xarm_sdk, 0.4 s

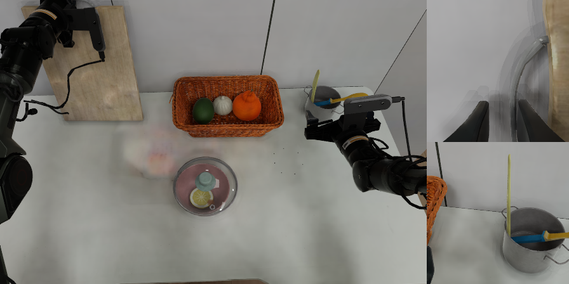R 468 -322 163, 94 2 -33, 5 -100 8, 99. L 692 283 343, 98 -3 -21, -21 5 -98, 18. Camera 11 -11 750, 55 -3 -84, -5 -100 0
right.set_servo_cartesian([467.8, -322.0, 163.5, 166.2, -70.0, 15.6])
right.set_gripper_position(845)
left.set_servo_cartesian([692.4, 283.2, 342.9, -102.0, 2.7, -92.5])
left.set_gripper_position(154)

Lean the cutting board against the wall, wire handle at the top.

right.set_servo_cartesian([467.8, -322.0, 163.5, 166.4, -70.1, 15.4])
right.set_gripper_position(849)
left.set_servo_cartesian([693.3, 283.1, 333.8, -103.2, 2.7, -92.5])
left.set_gripper_position(62)
